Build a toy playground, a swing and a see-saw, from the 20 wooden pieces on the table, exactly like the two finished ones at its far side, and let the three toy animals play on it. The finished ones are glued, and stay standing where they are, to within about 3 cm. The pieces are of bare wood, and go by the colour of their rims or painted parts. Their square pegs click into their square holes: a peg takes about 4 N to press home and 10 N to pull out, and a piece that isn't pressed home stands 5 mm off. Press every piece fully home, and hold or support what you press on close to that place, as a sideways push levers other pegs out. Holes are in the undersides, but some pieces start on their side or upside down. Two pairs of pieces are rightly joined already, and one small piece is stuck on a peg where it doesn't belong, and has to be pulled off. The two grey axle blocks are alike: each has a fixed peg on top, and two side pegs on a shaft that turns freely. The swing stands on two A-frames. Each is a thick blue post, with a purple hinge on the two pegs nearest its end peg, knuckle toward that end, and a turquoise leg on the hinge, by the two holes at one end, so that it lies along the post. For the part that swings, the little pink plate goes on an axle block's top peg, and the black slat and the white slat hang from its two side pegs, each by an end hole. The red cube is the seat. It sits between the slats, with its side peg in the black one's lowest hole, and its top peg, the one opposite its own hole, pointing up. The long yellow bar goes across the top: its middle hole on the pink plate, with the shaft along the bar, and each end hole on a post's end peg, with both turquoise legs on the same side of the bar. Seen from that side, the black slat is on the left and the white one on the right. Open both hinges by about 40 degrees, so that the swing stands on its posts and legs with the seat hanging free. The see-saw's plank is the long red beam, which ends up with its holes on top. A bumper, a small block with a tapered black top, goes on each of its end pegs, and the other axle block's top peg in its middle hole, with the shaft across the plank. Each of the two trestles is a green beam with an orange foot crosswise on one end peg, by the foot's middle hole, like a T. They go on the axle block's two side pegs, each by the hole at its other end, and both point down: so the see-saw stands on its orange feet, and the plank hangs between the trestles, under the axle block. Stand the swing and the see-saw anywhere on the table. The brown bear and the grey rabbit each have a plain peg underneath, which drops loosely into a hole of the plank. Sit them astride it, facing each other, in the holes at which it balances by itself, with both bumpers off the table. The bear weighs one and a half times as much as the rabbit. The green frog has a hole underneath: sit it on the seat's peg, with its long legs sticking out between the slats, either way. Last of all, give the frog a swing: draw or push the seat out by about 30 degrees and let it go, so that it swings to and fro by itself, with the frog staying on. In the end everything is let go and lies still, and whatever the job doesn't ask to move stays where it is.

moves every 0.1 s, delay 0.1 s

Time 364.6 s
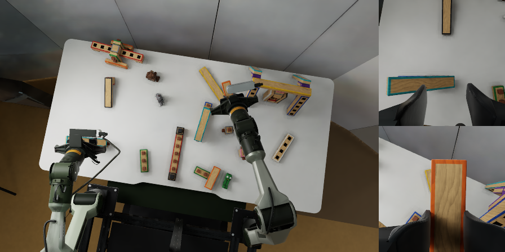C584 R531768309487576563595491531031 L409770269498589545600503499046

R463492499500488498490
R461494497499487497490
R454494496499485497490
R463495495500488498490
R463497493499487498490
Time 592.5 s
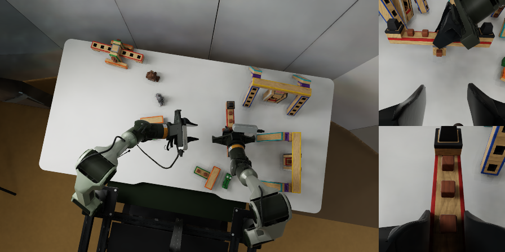C584 R541801284495570571599510497031 L508792276586551505510493401048

R496455499497512521490 L490455490495491490500
R493456499497511523490 L490455491496491489500
R488456499497509524490 L489455491496492489500
R485456499497507524490 L489455490496492488500
R481456498497505524490 L488455490496492488500
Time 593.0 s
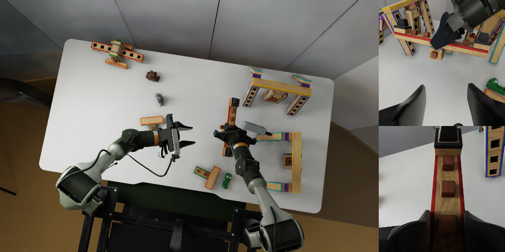C584 R537785284485570569591538482031 L503775272591540512520485403048

R479455497497504525490 L488455490497492487500
R476455495497502525490 L487456490497493487500
R474455494497500525490 L486456490498493487500
R472454493497498525490 L486456490498494487500
R471454491497496525490 L485456489498494486500
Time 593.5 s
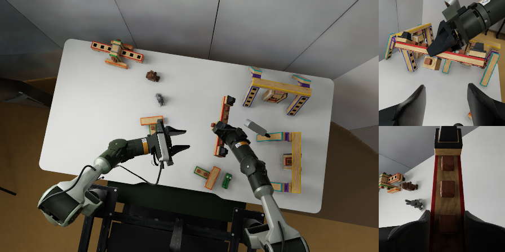C584 R527769283465566567573564475031 L498758268595525521526479406048

R470454489496495525490 L485457489498495486500
R469453487496493525490 L484457488498495485500
R469453485496492525490 L483458487499495485500
R470452484496492525490 L482458487499495485500
R471452481496491525490 L484458487500496485500
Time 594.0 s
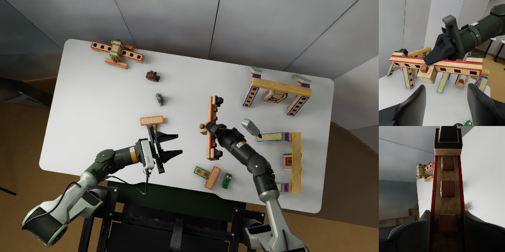C584 R516754279442555560551582474031 L491742263596507528529473408048

R471451479496490525490 L485458487500497485500
R475455479497490522490 L496469492500498489500
R480460481498491519490 L505479497499499492500
R485466484499492515490 L511487500499500496500
R488470486500493513490 L511490503
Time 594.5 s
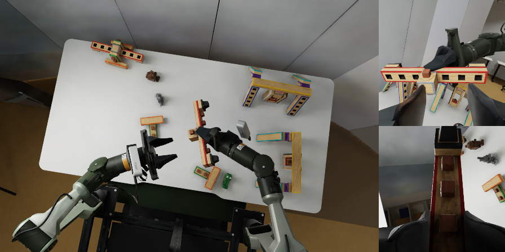C584 R507741273424541550531591472031 L489732260595494531527468409048

R491473488500494511490 L508494503
R493475489501495509490 L505497503
R494477490501496508490 L503498502
R494479490501496508490 L503498502
R495479491501496507490 L503498502
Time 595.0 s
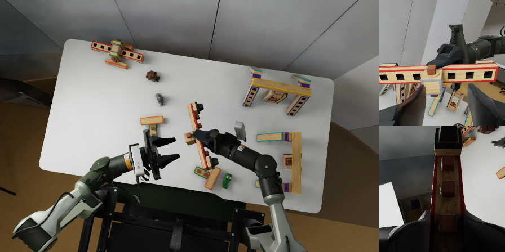C584 R505736271419535546524593471031 L491731261595493531527467409048

R495479491501496507490 L503497502
R495480491502496507490 L502498502
R496482492502497506490
R498485493502497504490
R499487494502497503490
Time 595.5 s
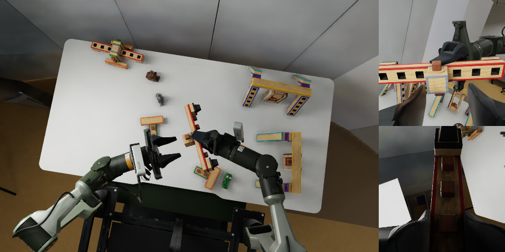C584 R503733270416531544519594470031 L491730261595493531527468409048

R499488494502498503490
R498488494502498503490
R498489495502498502490
R499490495502498502490
R499493497
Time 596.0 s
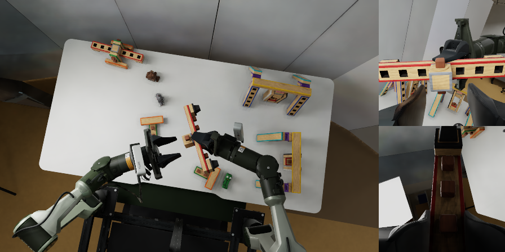C584 R503731269415530543518594472031 L491730261595493531527468409048

R500496499
hold
hold
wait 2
L506499502
L512499504
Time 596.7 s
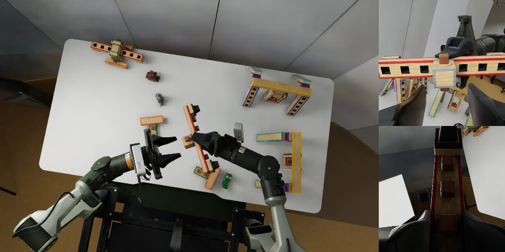C584 R503730268414528543518595473031 L492730261595493531527468409048

L510499504
L510500504
L509499504
L510499504500500499500
L507500503
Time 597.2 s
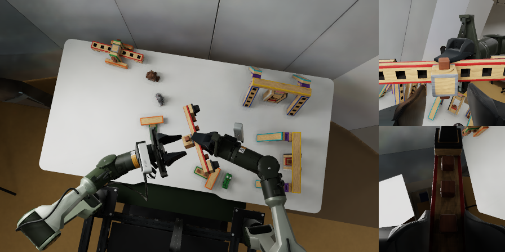C584 R503730268414528543518595473031 L496730263595493531527468409048

L506500502
L507498502
L508497502
L508497502
L506498501
